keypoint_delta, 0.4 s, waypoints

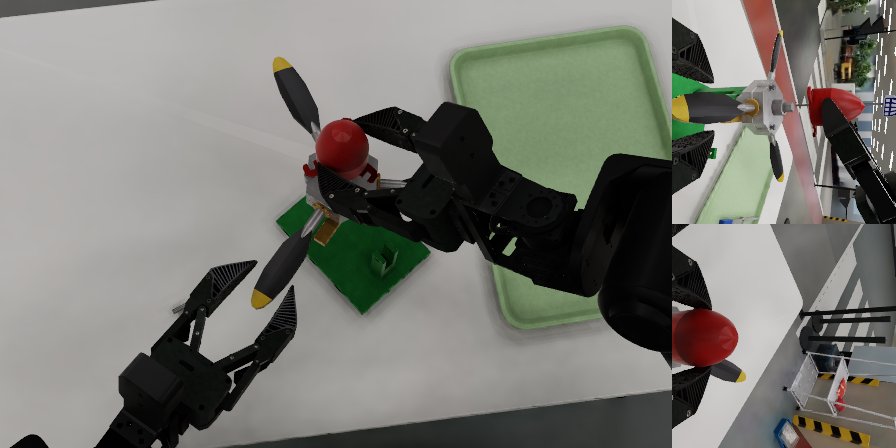R 3 817 321, -68 51 53, 61 0 79, 52. L -67 910 211, 54 26 80, 83 0 -56, 45. Camera 1082, 0 96 29, 100 0 0

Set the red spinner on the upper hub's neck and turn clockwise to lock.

R499514500507500511494501491 L500500500504500497496500502
